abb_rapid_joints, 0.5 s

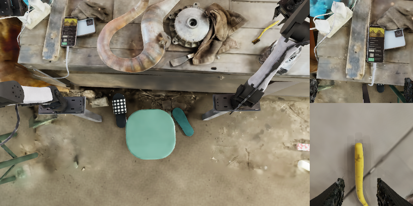R joints -30 137 120 -78 -2 28, 388 -616 42, -6 7 -100, -85 -52 1, 37. L joints 12 77 100 -84 6 10, 276 447 313, 49 1 -87, 2 -100 0, 94. Camera -168 -30 904, 19 0 -98, -1 -100 -1
T_ROB_R: MoveAbsJ [-30.3,137.2,120.2,-78.1,-1.6,28.2], vmax, fine, tool0;
T_ROB_R: g_MoveTo 37.1;
T_ROB_L: MoveAbsJ [12.4,77.0,99.8,-84.0,5.9,9.6], vmax, fine, tool0;
T_ROB_L: g_MoveTo 94.0;

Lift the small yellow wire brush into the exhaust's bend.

T_ROB_R: MoveAbsJ [-30.7,138.7,117.4,-72.4,-1.8,27.3], vmax, fine, tool0;
T_ROB_R: g_MoveTo 36.3;
